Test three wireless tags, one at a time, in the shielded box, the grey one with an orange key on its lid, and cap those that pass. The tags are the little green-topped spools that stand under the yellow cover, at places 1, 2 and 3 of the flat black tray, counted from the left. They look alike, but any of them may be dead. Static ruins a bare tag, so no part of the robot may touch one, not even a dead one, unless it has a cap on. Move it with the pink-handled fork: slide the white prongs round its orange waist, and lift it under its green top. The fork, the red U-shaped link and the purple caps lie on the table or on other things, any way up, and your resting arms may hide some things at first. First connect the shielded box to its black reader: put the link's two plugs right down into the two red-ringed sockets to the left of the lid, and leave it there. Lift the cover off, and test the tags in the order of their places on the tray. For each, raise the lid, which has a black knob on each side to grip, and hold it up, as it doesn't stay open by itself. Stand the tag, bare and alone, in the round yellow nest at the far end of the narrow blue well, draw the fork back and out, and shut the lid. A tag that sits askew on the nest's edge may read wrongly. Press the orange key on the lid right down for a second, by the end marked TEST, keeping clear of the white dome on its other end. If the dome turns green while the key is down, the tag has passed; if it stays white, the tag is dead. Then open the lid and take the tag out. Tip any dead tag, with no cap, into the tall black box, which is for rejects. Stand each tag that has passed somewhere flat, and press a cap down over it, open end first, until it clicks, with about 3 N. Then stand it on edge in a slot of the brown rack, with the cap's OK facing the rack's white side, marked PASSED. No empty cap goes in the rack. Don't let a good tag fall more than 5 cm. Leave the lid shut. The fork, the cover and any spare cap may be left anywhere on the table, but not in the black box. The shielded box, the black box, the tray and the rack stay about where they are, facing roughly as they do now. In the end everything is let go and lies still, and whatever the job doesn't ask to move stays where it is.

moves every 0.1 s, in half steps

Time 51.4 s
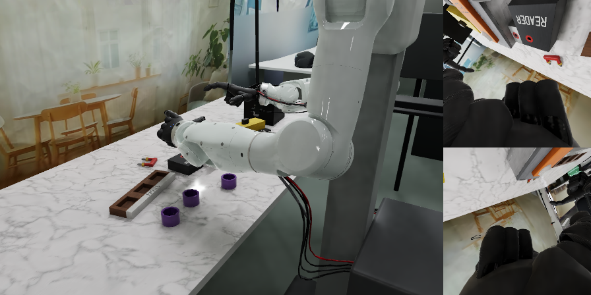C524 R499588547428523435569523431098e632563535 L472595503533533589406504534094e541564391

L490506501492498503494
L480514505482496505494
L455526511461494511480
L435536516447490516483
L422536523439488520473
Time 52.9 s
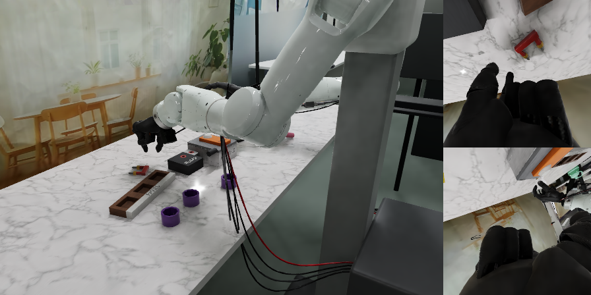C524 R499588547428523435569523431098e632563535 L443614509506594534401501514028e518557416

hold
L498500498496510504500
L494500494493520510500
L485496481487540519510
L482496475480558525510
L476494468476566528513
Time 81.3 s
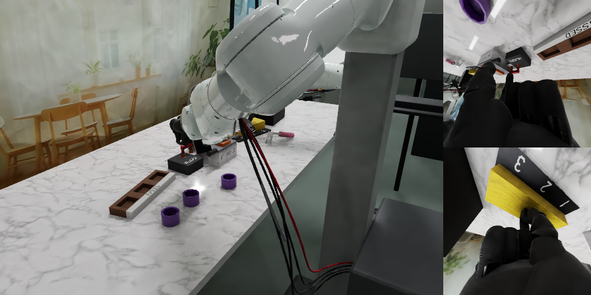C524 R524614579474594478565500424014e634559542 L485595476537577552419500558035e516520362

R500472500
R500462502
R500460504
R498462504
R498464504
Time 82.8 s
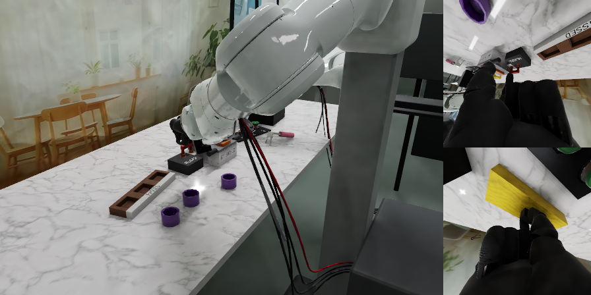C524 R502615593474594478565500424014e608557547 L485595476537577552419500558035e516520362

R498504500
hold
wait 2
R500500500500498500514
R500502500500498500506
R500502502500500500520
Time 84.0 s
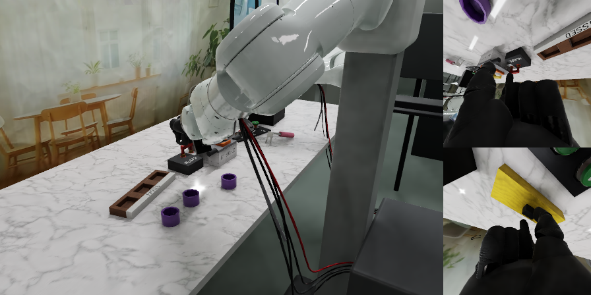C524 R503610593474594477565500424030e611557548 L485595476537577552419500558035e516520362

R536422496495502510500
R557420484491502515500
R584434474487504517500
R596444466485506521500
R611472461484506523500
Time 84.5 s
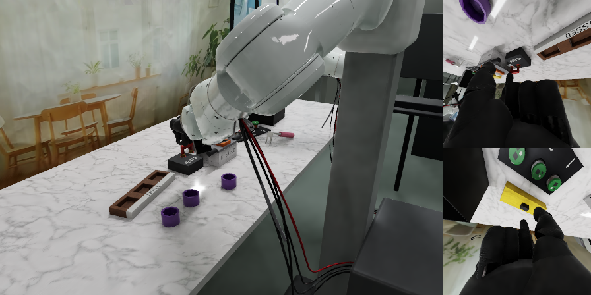C524 R519593587459585468563501422030e633556546 L485595476537577552419500558035e516520362

R617490460482506525500
R623506456480508523500
R625506458482508523500
R623514456481508521500
R621520458481508521500
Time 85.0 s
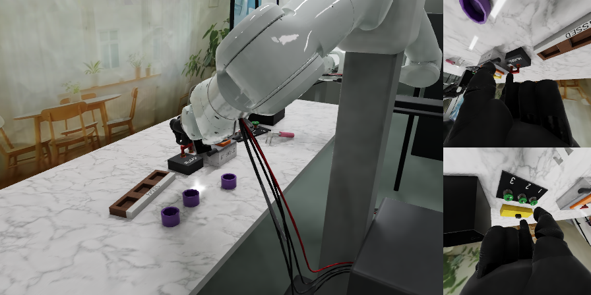C524 R547592575439567458559502419030e662551528 L485595476537577552419500558035e516520362

R609542463483506519500
R600564469485506517500
R586586474485506513500
R576598475485506511500
R553576482489504507500
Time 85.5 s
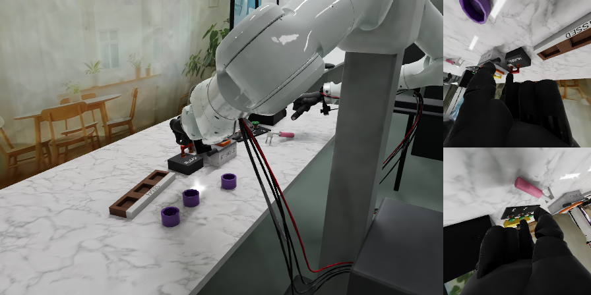C524 R566606569429552453556502417030e671547513 L485595476537577552419500558035e516520362

R537556486492504503500
R516524495
R506510496
hold
hold
R496508498
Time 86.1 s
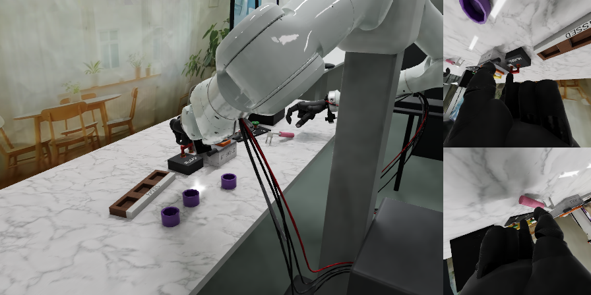C524 R570613567427550453554500416030e671548512 L485595476537577552419500558035e516520362

R492516495
R485532489
R479542487
R479538487
R485528491
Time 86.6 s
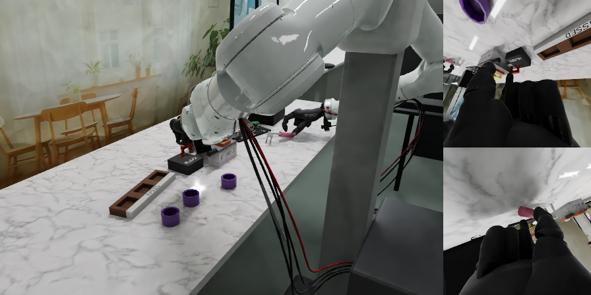C524 R566621564427550453555500416030e667551512 L485595476537576552419500558035e516520362

R490518495
R496512498
R498506500502500500483
R500504500500500500483
R500502500500500500493
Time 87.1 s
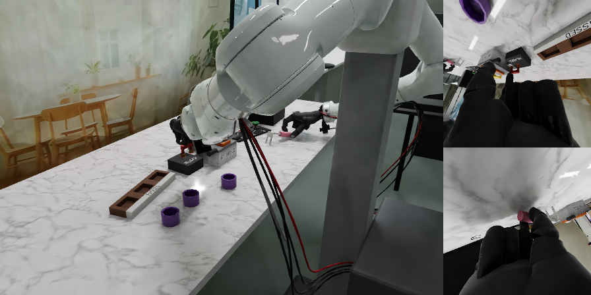C524 R565622564427550453555501416017e665553512 L485595476537576552419500558035e516520362

hold
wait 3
R500502500500500500491
R500502500500500500491
R502502500500500498493
R502500498500500498493
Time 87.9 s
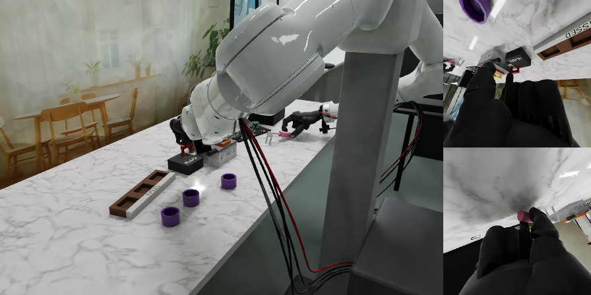C524 R565622564427550453555501416017e665553512 L485595476537577552419500558035e516520362

R500500500500500500493
R502490500
R502478500
R494446498508494501490
R488420497518488499490
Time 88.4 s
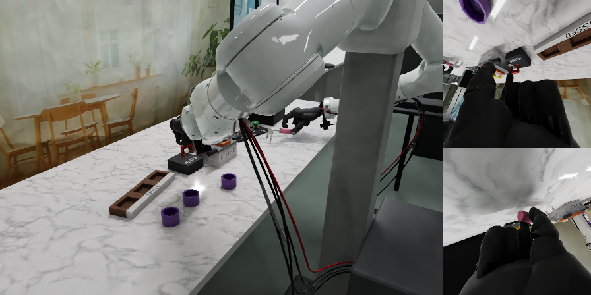C524 R565616563429552452557503418017e668550512 L485595476537576552419500558035e516520362

R477400490542476501490
R467390482560466502490
R459404477564460502490
R457424477564458502490
R457456477564460502490
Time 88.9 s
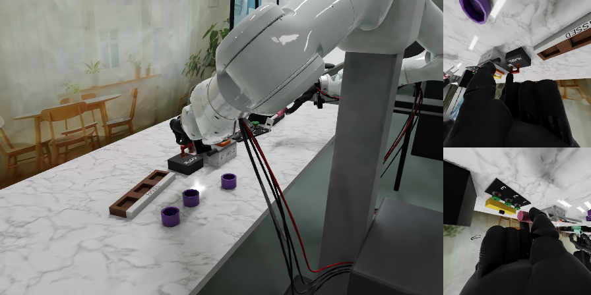C524 R557597559443575466579538452017e673544518 L485595476537576552419500558035e516520362

R458478473564460502490
R458490471562458500490
R456490473562458500490
R456490473562458502490
R456490471564458502490
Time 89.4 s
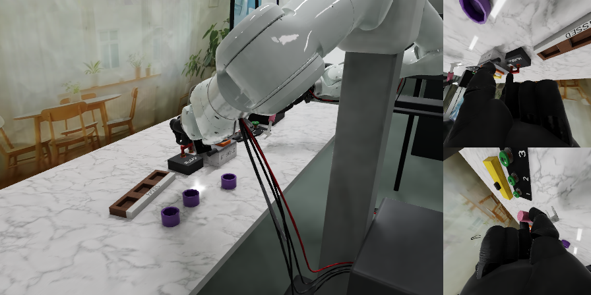C524 R547596553452587496587549510017e670542531 L485595476537576552419500558035e516520362

R456492471564458502490
R454490469562458502490
R456490471562458502490
R456490471562458502490
R456492471562458500490
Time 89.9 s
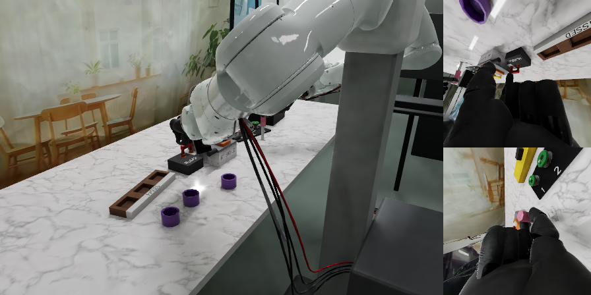C524 R538596547448580528573525564017e663540545 L485595476537576552419500558035e516520362

R454490471564458500490
R464498475550466501490
R471508478536474502490
R485516487518486501490
R492516493
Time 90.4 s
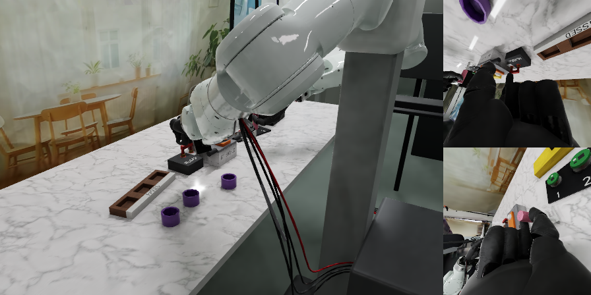C524 R531598543440568541556500583017e656541551 L485595476537576552419500558035e516520362

R498510498
hold
R498496498
R498496498
R498496498
R498496498
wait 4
R498510500500502498490 L503504510
R498520500498504498490 L505510520
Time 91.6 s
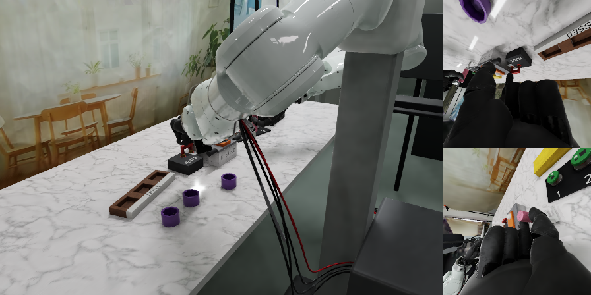C524 R531600543440568541556500583017e656542551 L486595477537576552419500558035e516522363

R500522502 L511522547
R502520502 L516532565
R500512502 L521534578
R500506500e495492514 L519534577
R500502502500500500514e495488516 L514524557
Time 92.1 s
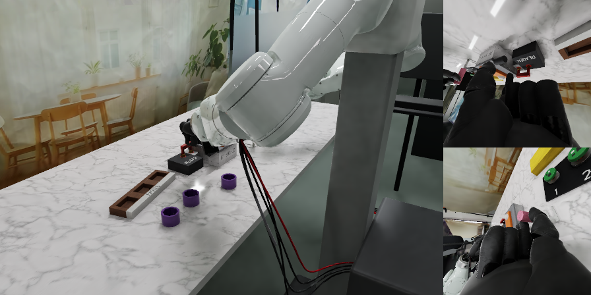C524 R530602543440569541557501582017e655543551 L489602492537577552419500558035e515536372

R502504502500500498506 L510516537
R502504502500500498520 L499508514
R502504502500500498517 L500504504
R502502502500500500510
hold
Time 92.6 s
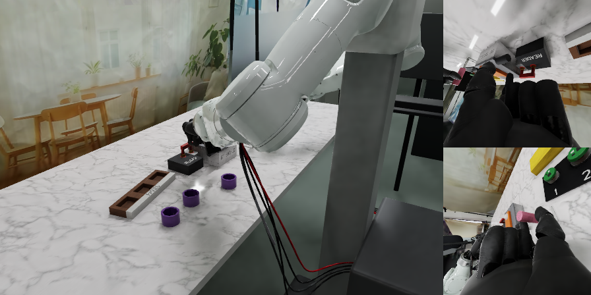C524 R530602543440569541557501582033e654542551 L491604497538576553419500558035e515539375

hold
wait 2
R500498500492510499500
R500496500482520497500
R500490498462538495500
R498484500446552494500
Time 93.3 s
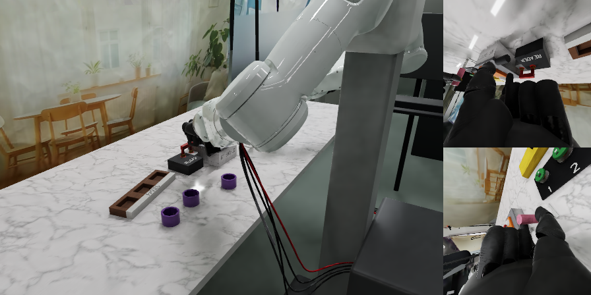C524 R531602543451579537573513567033e655545547 L491604496537576552419500558035e515539375

R500486500440560494500
R498490502438564494500
R500494500438564494500
R500494500438564494500e488548407
R498494500438564496500e477546402
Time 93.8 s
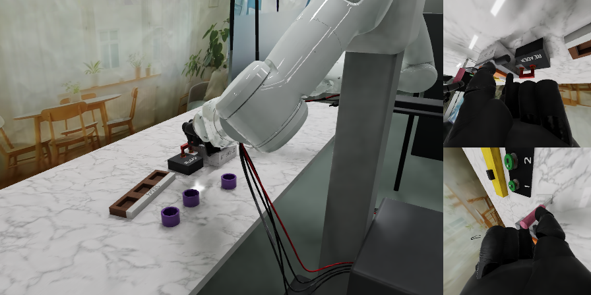C524 R531601543472596509596528503033e655557526 L491604496537576552419500558035e515539375

R496494498438564496500
R496494498438562494500
R494494498440560494500
R492492499458546497500
R492492501474530500500
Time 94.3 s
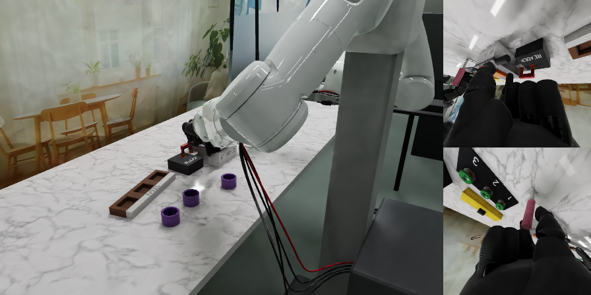C524 R530601542474593476585511448033e644565504 L491604496537576552419500558035e515539375

R496494504488514501500
R498494504496506502500
R500496504
R500496502
hold
hold
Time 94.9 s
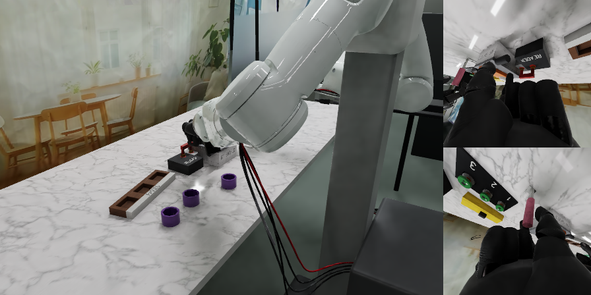C524 R530601542472592473583509444034e642566501 L491604496537576552419500558035e515540375

hold
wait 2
R498500500 L502508502
R494500498 L504514506
R496502496500500500483 L507530511
R496502496500500500483 L509540513
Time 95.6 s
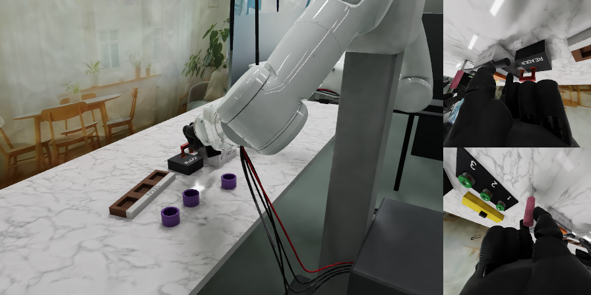C524 R529600542472592474582509444023e642566501 L491608498537577553418499558035e516541377

R498502498500500500480 L509536509
R498502498500498500489 L510526507
R498490498500498500493 L506512502500498498485
R500476498500498498493 L504506500500500498485
R497456520500498500493 L502500500502500500481
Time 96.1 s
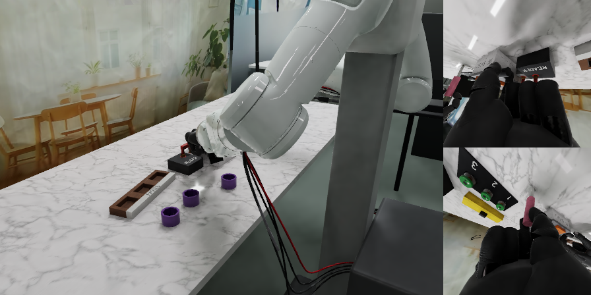C524 R530598542473592473583508444017e641566503 L492612499537576553418500558018e517544379

R493442542 L502500502502500500488
R494446586504496502490 L502492500
R494456614504492502490 L502484500
R498486588504496500490 L498462504
R499510544 L494446506
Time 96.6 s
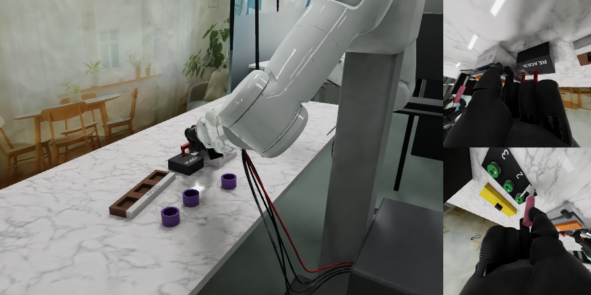C524 R528589559473592472585509448017e634568514 L492608499537576553418500557015e516543379

R499516508 L485436511
R502506502 L481434515
R500500502 L472436522
L466438526
L458442531
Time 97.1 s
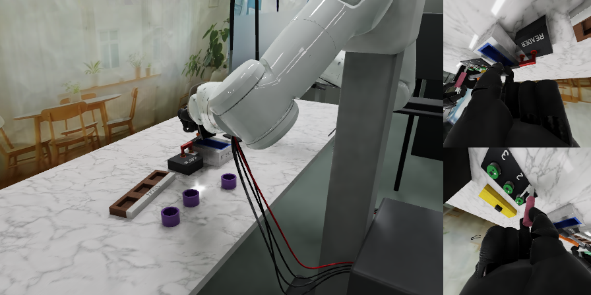C524 R528591560473592472585509448017e634568514 L486594503538576552418501558014e512540379

L454446535
L447458537
L447466537
L458480527500498500504
L469490520
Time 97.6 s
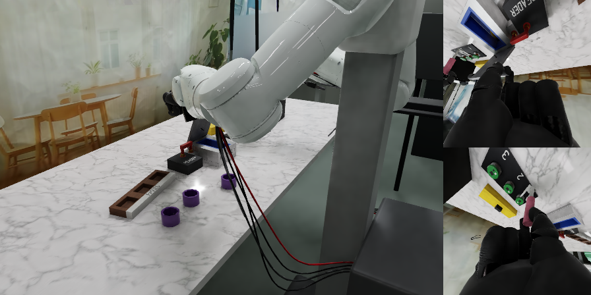C524 R528591560473592472585509448017e634568514 L475585511537576553418499558014e508540386

L483498509
L494502502
L498504498
L498504498
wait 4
R498512502
